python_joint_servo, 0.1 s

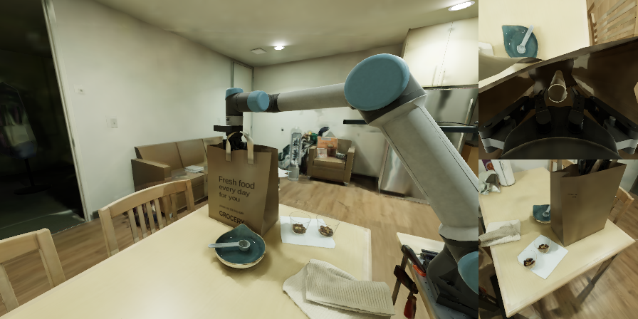R joints -191 -54 58 -93 -90 -89, 752 -13 287, 0 0 -100, 98 -22 0, 51. Camera 286 660 485, 53 -81 -23, -84 -55 1
arm.servo_j([-3.338, -0.946, 1.004, -1.630, -1.572, -1.546])
arm.gripper.move(0.051)

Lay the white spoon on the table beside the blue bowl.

arm.servo_j([-3.339, -0.961, 0.901, -1.513, -1.572, -1.547])
